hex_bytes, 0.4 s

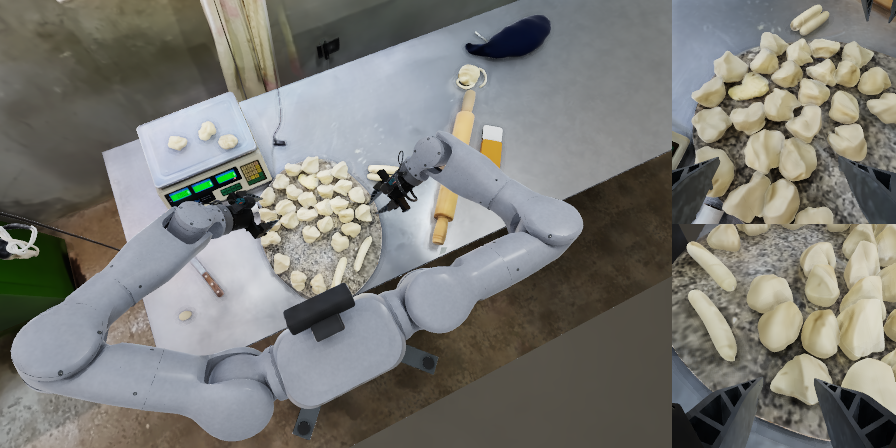R 112 945 323, -56 76 -32, -50 0 87, 34. L -203 894 293, 52 74 41, 61 1 -79, 81. Camera 1044, -1 96 27, 100 1 0

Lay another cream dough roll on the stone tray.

518A6A5A3568814B1093B71BD0B8474857FFBEC000
